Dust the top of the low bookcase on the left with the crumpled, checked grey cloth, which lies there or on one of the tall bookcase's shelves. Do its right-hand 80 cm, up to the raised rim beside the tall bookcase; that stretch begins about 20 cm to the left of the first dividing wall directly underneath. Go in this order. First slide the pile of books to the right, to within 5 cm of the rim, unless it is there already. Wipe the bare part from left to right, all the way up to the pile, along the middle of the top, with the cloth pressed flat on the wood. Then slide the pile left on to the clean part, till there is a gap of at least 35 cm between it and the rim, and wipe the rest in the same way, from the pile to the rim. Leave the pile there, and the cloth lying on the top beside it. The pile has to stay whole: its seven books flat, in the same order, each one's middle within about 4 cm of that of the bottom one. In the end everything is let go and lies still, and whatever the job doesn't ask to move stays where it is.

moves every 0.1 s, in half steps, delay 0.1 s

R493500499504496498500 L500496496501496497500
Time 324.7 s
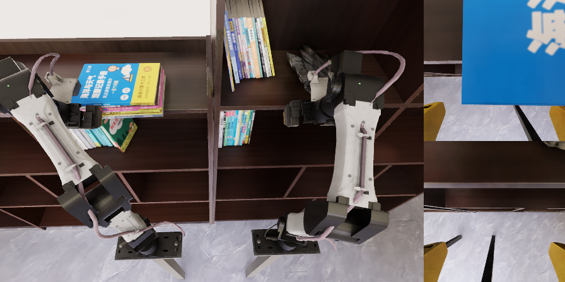C556 R569634360497589546600500505094 L405632357497585552600502503094

R488498497507492497500 L502492490503492492500
R473492492516480491500 L504482481508482483500
R460482489525472487500 L506472473512472477500
R449480483528464485500 L505460467517464470500
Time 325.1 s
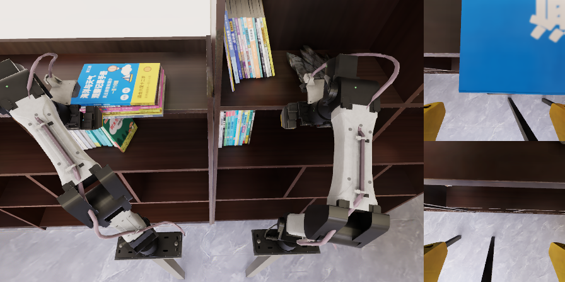C556 R566635360496587549599499510094 L406633355499586551600497507094

R449482483529462483500 L511448467522460471500
R449486483529460481500 L512442473525458472460
R450488485528460479500 L517440479526460471460
R451488484528460479500 L517446488526458469479
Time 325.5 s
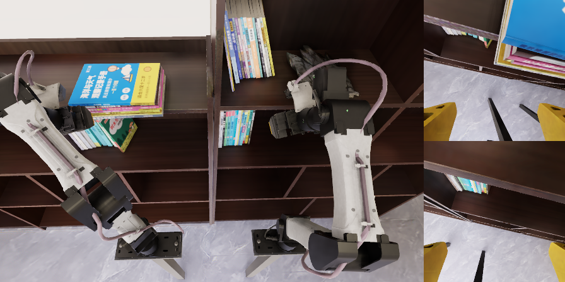C556 R556633357490579561595489529094 L406629349502584554594481527064

R452486486528460479500 L515452494525458467500
R452486486528462479500 L514456498522458466500
R452488486530462478500 L514456498522458466500
R451488484530462480500 L514456498522458466500
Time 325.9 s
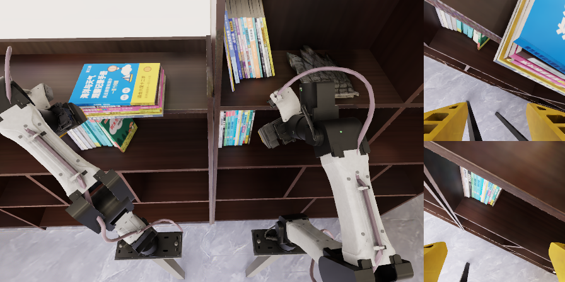C556 R547632355482570569585476547094 L406626348503580560582464544052

R454488485530464478500 L515454495523456468500
R454486485530464480500 L515456495522456466500
R456488489532464479500 L514458496522456466500
R457490491532466479500 L512464497521456464500
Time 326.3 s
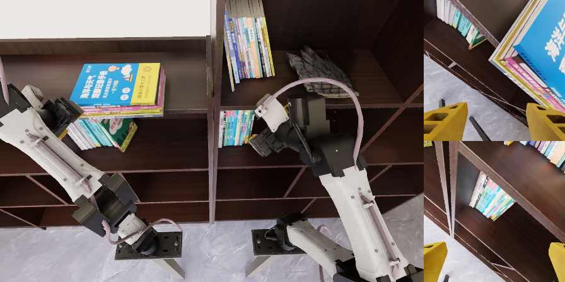C556 R537631353472561574571461559094 L407621348502575567565448556052

R455490492534466478500 L511468495521456462500
R456490493537468479500 L513470494520456461500
R457494497537470479500 L511470495520458461500
R460494498537470479500 L511472495520458461500
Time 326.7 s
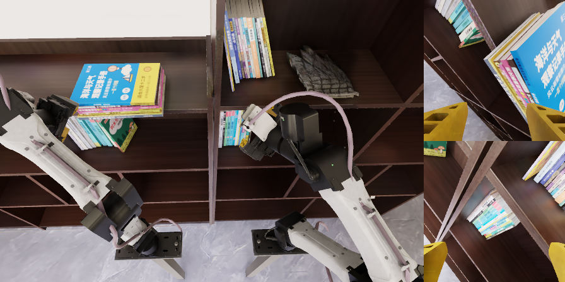C556 R528629351460548578556445563094 L408618347498569572542435563052

R460494498539472480500 L511472495520458461500
R460494498539472480500 L513472494520456461500
R459496496539472480500 L513472494518456461500
R460494498542470481500 L512472492517456460500
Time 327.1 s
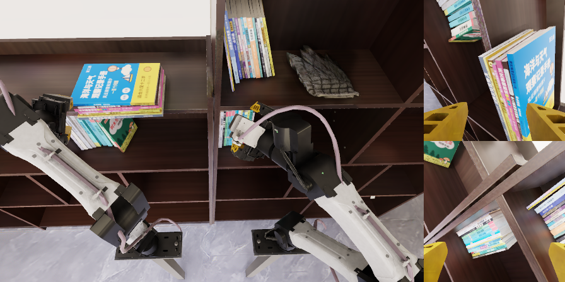C556 R520629351450536579542430558094 L409615347494564576517425564052

R457494497542470481500 L510474493517456460500
R454496494539468480500 L508476494517458460500
R448496490539464480500 L510478493517460460500
R445496489540464482500 L508482494514466468500
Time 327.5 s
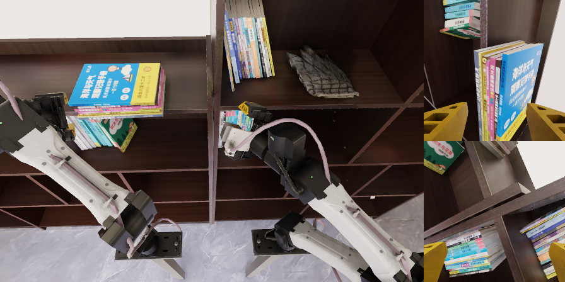C556 R514628352442522578529416546094 L409612346489560579490420559052

R442500488539462480500 L507484495510474474500
R441506489539462479500 L505490496508482483500
R441504489539462480500 L503492497505490491500
R442502487539462480500 L503492497503494497500
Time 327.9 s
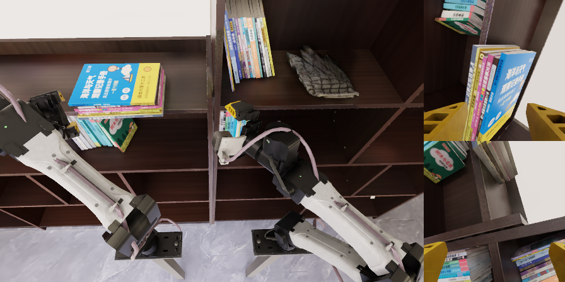C556 R505628353431511572517406531094 L410610345486558580472420554052

R448502486536464482500 L503494497
R459502486530470484500 L503494497
R465500485527474488500 L503494497
R468498488524478489500 L503494497
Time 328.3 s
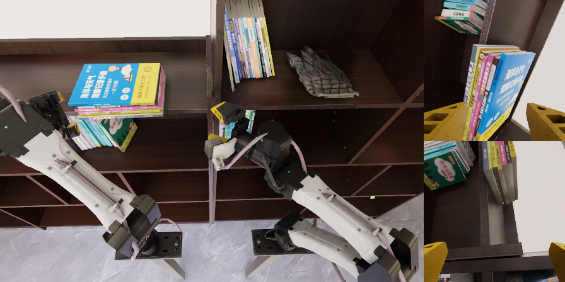C556 R498629352422506562506402517094 L410610345486558580470420553052

R472498491520480491500 L503494497
R476496491519482494500 L502496499
R480494489517484495500
R481496491517486495500
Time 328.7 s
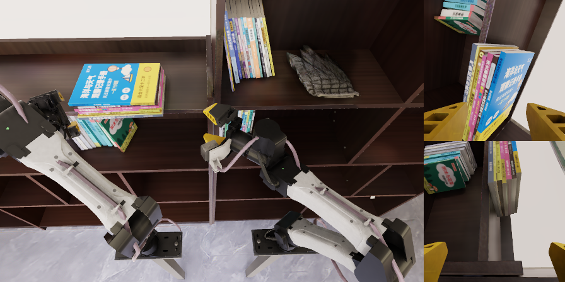C556 R494629352417505555501400510094 L410610345485558580470420552052

R481496491517486495500
R486498493514488496500
R490498493510492498500
R495496493506494499500
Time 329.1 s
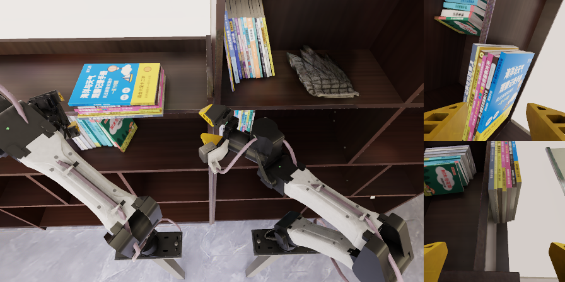C556 R492629351414503551498400504094 L410610345485558580470420552052

R496496495506496499500
R498496495504496500500
R498496495
R498498496
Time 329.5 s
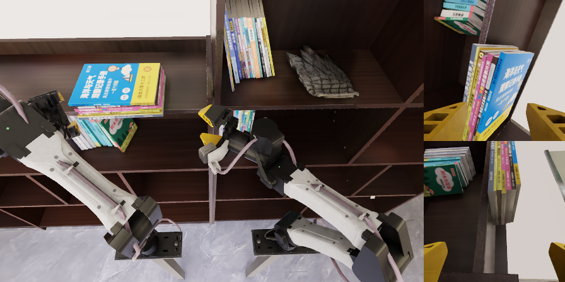C556 R491629351414503550498400503094 L410610345485558580470420552052

R499496498
hold
hold
hold
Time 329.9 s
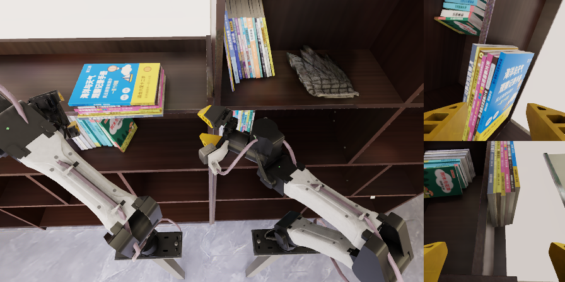C556 R491629350413502549498400502094 L410610345485558580470420552052

hold
R489496505
R479496507
R452490515
R432476519
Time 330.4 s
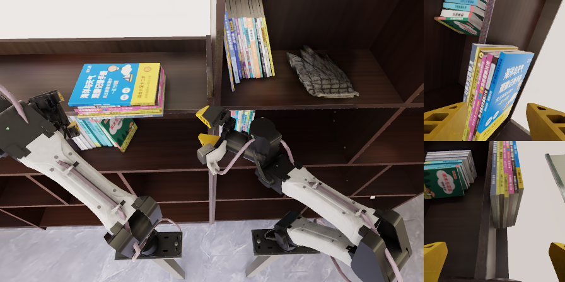C556 R489631351412504548497400503094 L410610345485558580470420552052

R450464520503506503500
R451452524507508506500
R441446526507508506500
R449454523507508506500
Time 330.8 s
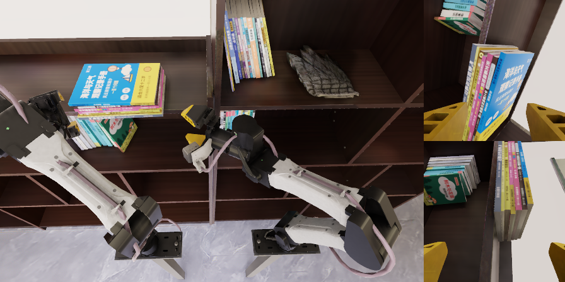C556 R478631353412506546495400504094 L410610345485558580470420552052

R454460525504508505500
R455458527505508507500
R449456529505508507500
R449462529505506507500
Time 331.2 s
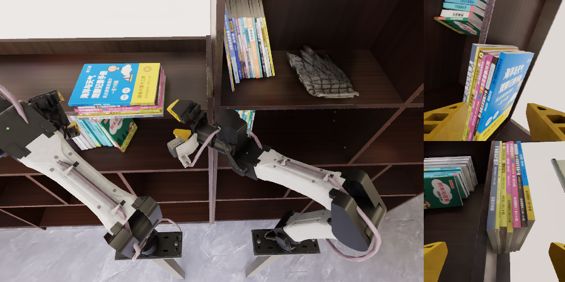C556 R469630356412506547495400503094 L410610345485558580470420552052

R452464530505506507500
R452464530505506507500
R456464528504506505500
R459464527505506507500
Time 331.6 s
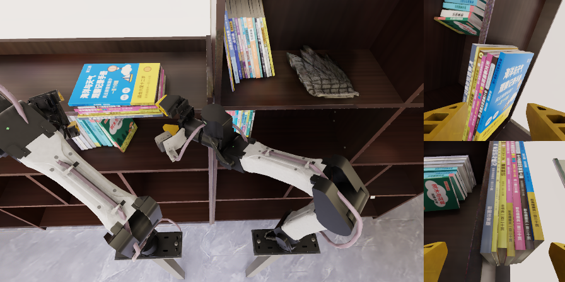C556 R461630360412506547495400503094 L410610345485558580470420552052

R468464521505506507500
R471468519504504505500
R474468516504504505500
R476468515505504507500
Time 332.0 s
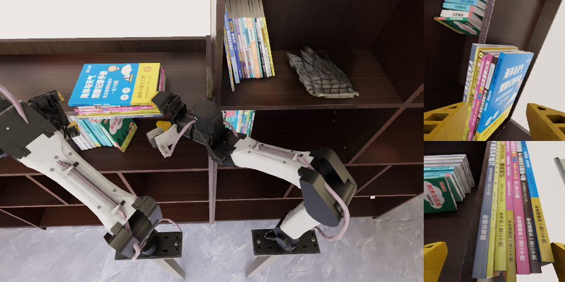C556 R457629363412506548495400503094 L410610345485558580471420552052

R483470510504504505500
R483470510504504505500
R482468513504504505500
R483470512504504505500
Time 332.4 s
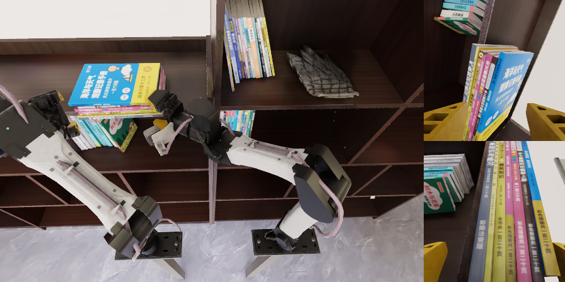C556 R454629364412505548495400503094 L410610345485558580471420552052

R488476508502504505500
R492480506502504505500
R493478505504504505460
R493480503503504503460
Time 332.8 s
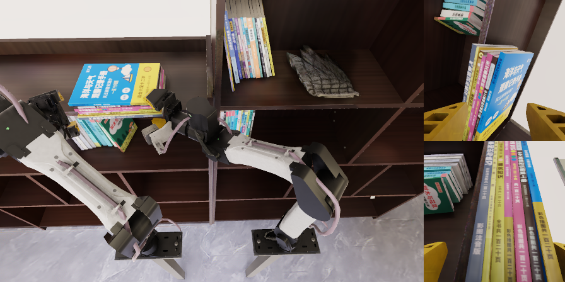C556 R453628365412504548496400502084 L410609345485558580471420552052

R493490503500504500460
R495500502497504499460
R493500503497504499460
R495500502497504499460
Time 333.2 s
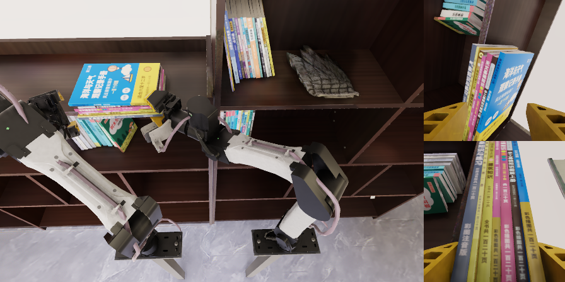C556 R453626365412502548498400500064 L410609345485558580471420552052

R495500504
R496500506
R496500506
R498500505
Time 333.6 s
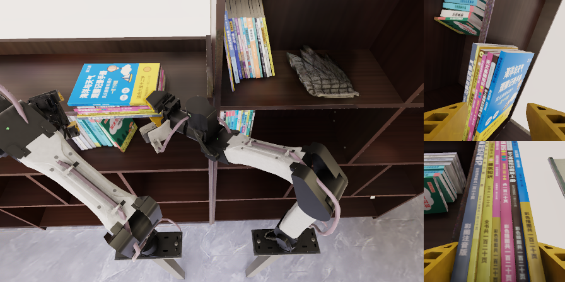C556 R453626365413502549498400500064 L410609345485558580471420552052

R498500505
R500502504
hold
hold
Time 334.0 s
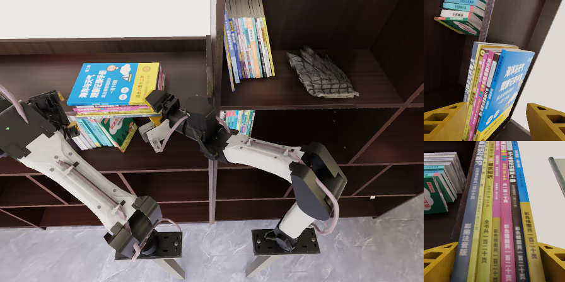C556 R452626365413502549498400500064 L410609345485558580471420552052

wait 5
R501490497509502500490
R501480493518502501490
R502480495517502499490
R505480496515500500490
R507480495515500500490
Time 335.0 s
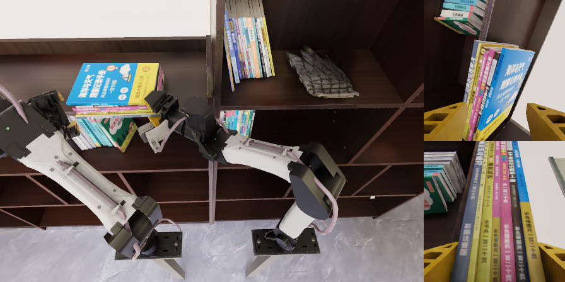C556 R452626365413502549498400500064 L410609345485558580471420552052

R507480495515500500490
R507480495515500500490
R507480495515500500490
R507482495515500500490
R507482495513500501490
R506482493513500499490
R504482494513500499490
R505482496513500499490
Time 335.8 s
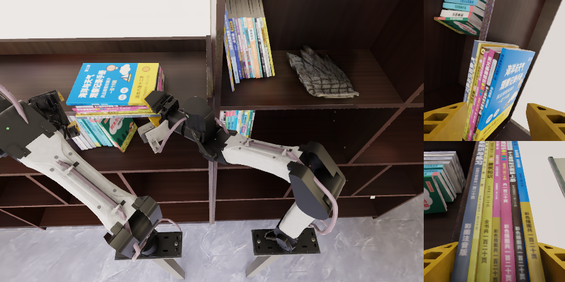C556 R452626365413501550498400499064 L410609345485558580471420552052

R505484496513500499490
R505484496511498500490
R505486496506498499490
R504488494
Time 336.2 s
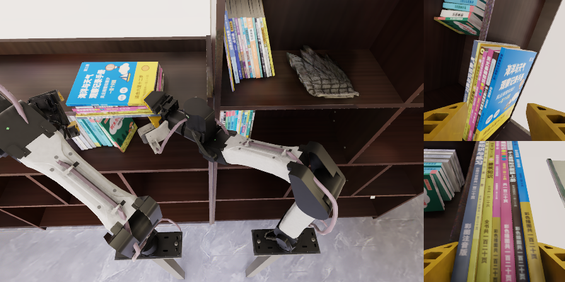C556 R452626365413500549497400496064 L410609345485558580471420552052

R501488493
R501488493
R502488495
R502488495
R502488495
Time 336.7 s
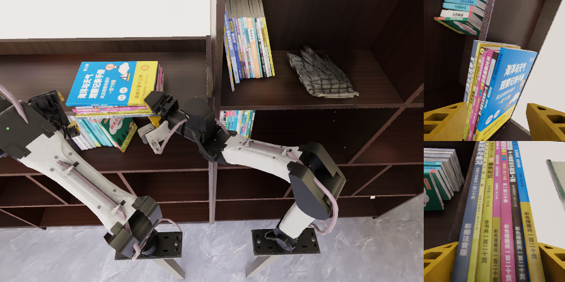C556 R452626364413500549497400495064 L410609345485558580471420552052

R502490495
R500490496
R501492497
R501492497
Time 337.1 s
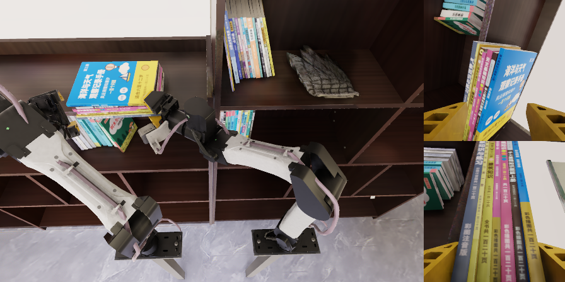C556 R452625364413501549496400494064 L410609345485558580471420552052

R501492497
R501492497
R499492498
R499492498
R499494498
R499492498
R499494498
R499494498
R499494498
R499494498
R504494498
R508494499
R517494499
R528496499
R542498501
R552498503
R559498505
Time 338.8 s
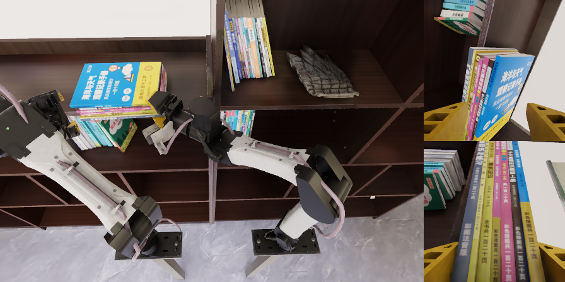C556 R456625363412501548496400495064 L410609345485558580471420552052

R561498508
R559498511
R558498512502506504490
R554498513502506504490
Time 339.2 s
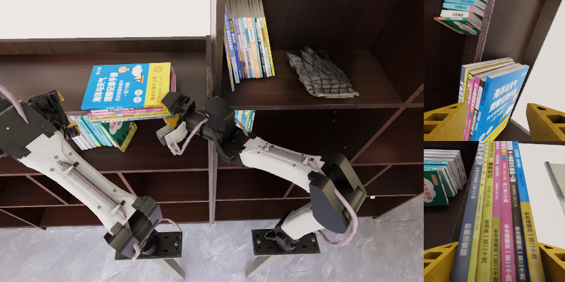C556 R464625363411501546496400495064 L410609345485558580471420552052

R552498514502506504490
R549498516501508502490
R547498516499508503490
R536498517499508503490
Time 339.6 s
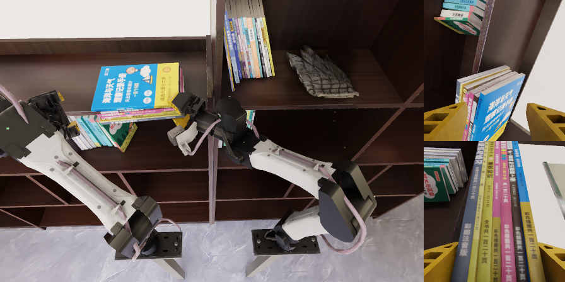C556 R470625362411501545496400495064 L410609345485558580471420552052

R531500517500508504490
R530500517500508504490
R530500517499510503490
R530500517499510503490
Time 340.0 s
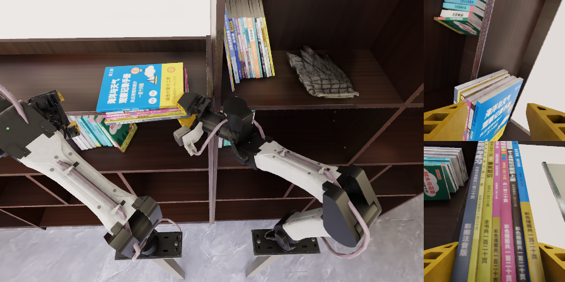C556 R474625362411500545496400494064 L410609345485558580471420552052

R530500517497510503490
R526500519497510503490
R524500520497510503490
R524500520497510503490
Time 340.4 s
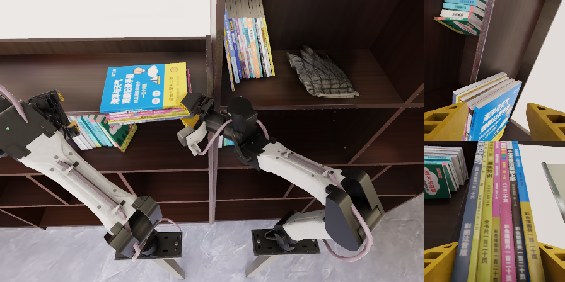C556 R476625362411501545496400494064 L410609345485558580471420552052

R524500520497510503490
R524500520498510505490
R520502520498510505490
R517502519497512503490
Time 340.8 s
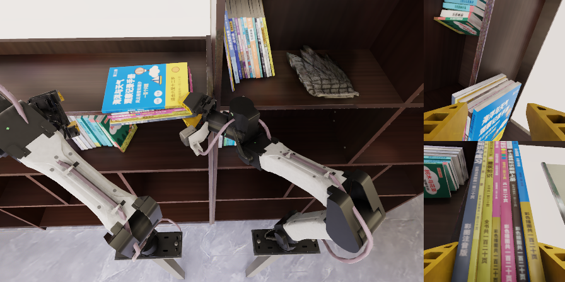C556 R477625362410500544496400493064 L410609345485558580471420552052

R515500520495512504490
R515500520497512503490
R515500520497512503490
R513500520497510503490
R513500518497510503490
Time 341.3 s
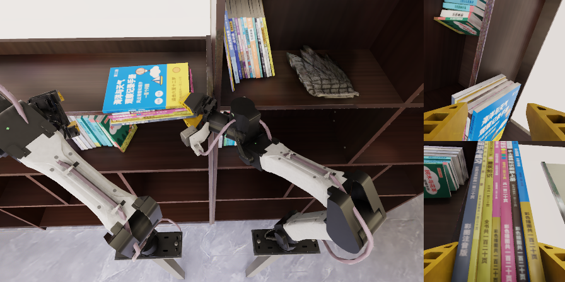C556 R478625362410500544497400494064 L410609345485558580471420552052

R511498519499510503490
R509498516501510502490
R506498515501508502490
R506498513500508500490
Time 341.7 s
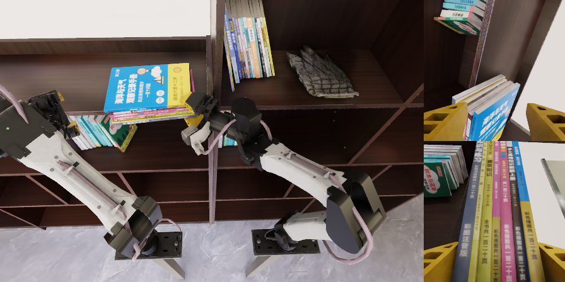C556 R478626363411500546498400495064 L410609345485558580471420552052

R505498511500506500490
R504498509
R504498509
R503498507
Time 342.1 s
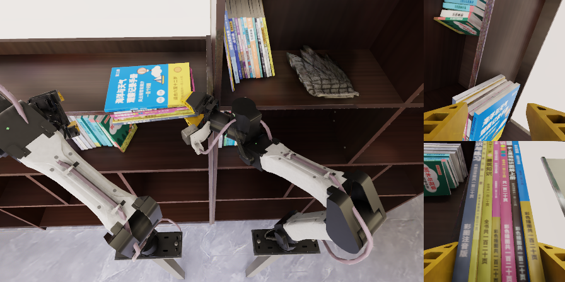C556 R479625364412500547498400495064 L410609345485558580471420552052

R503498507
R502498505
R502498505
R500498504
R500498504
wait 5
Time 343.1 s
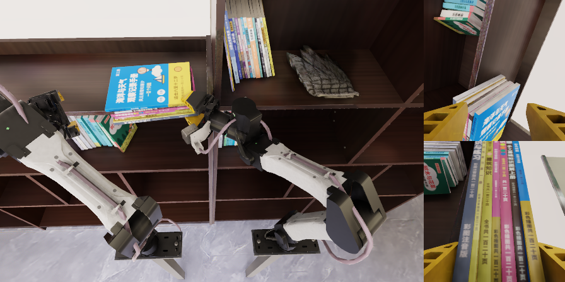C556 R479625364412499548498400495064 L410609345485558580471420552052

R500506504493502499490
R501514506484502498490
R500514504484500498490
R499514503487500499490
R499516503487500501532
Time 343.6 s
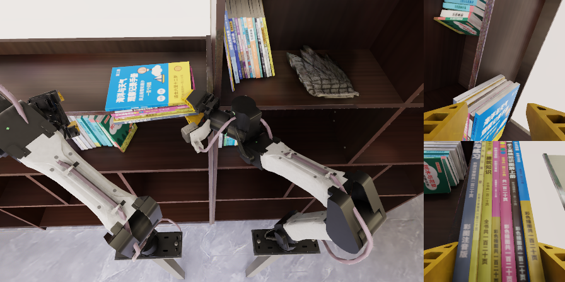C556 R479625365412501548498400497064 L410609345485558580471420552052

R498516501487500501532
R497518497486496502524
R483534486478488501500
R482534484478486501500
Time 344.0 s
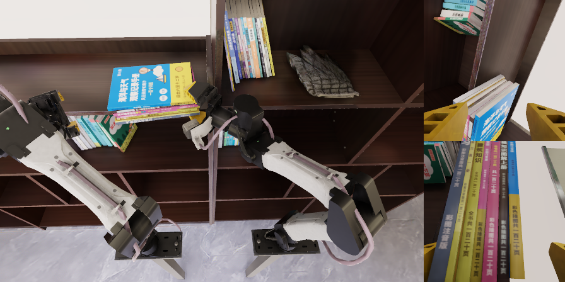C556 R481623367415499553497400493094 L410609345485558580471420552052

R483532486480488500500
R483532486481488502500
R486530469483488501500
R488530453487488499500
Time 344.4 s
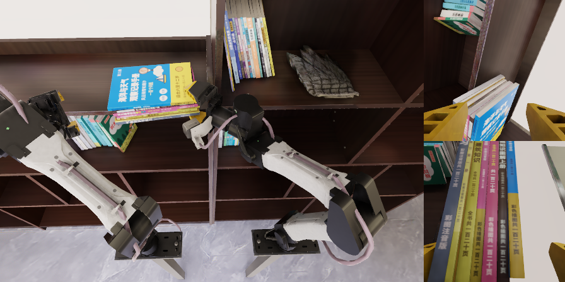C556 R481623367415499553499400496094 L410609345485558580471420552052

R497526434488490499500
R502528420490492498500
R526526430481500502500
R546524445472508506500
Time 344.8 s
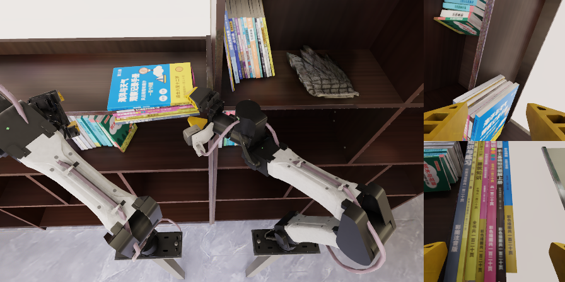C556 R483622359415500552499400499094 L410609345485558580471420552052

R562530466462516508500
R566540482454520510500
R568546492450522511500 L514502498503502501500
R573544496449526514500 L531504497504504500500
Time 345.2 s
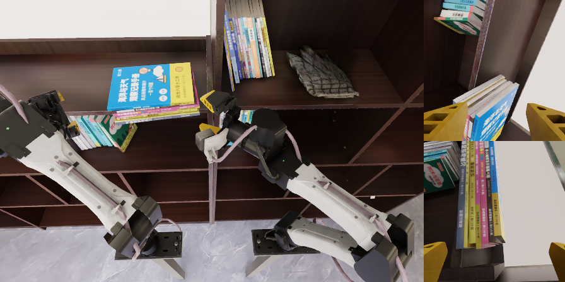C556 R494619353420503560506401513094 L410609345485557580471420552052

R566538495454522514500 L559508496506508499500
R557532496458520514500 L577514496507512497500
R545524498464516512500 L575518497507512495500
R542512497466514513500 L575522495504510494500
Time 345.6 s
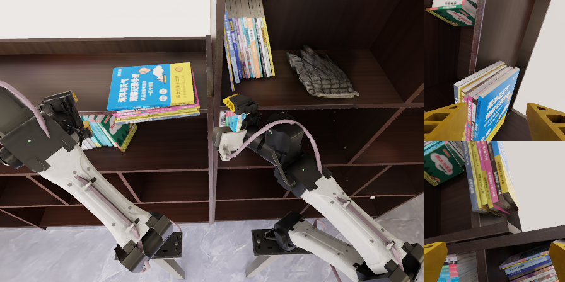C556 R507623353430514570515407533094 L421608344488552585477416549052

R544504496470514516500 L575526497504510494500
R543500494472514517500 L573526496503508492500
R550500495469514518460 L570526495503504492500
R559498496466516522460 L568528496501502493500
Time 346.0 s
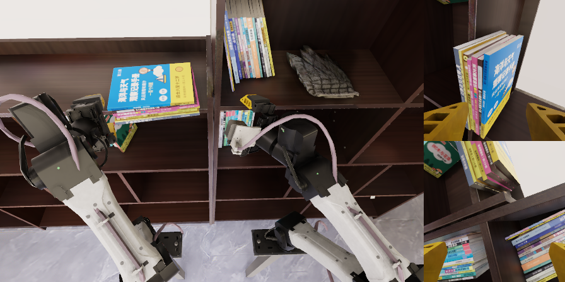C556 R517622353439520577526413543084 L437608343497545589484412544052

R562498501463518525460 L556532497499498492500
R559494500465516529475 L542530497497492493500
R556492504466514532487 L529530500496488495500
R552496508465512535500 L523528503497486497500
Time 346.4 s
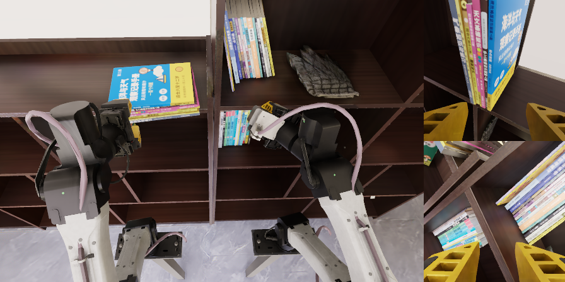C556 R533620355453527584544425549031 L452610341510541591488410542052

R519504504473500527500 L500524504497480499500
R518506507473498527500 L501522506500480500500
R533504510471502528500 L512520508501486502500
R522502510477500523500 L508520508499488503500
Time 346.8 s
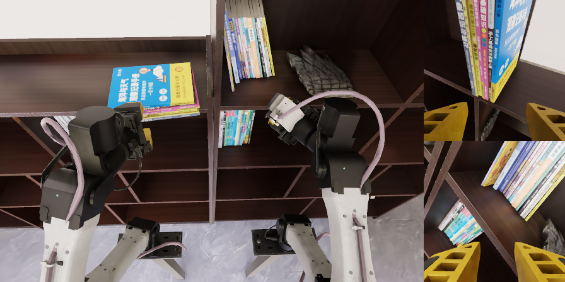C556 R544618356461533586560438550031 L459611341512540591487410541052

R521502513476500526500 L516520511502486504500
R533502511474504529500 L534522513504492505500
R525500511480502524500 L523522512502490504500
R518502512483500525500 L525524517502488505500
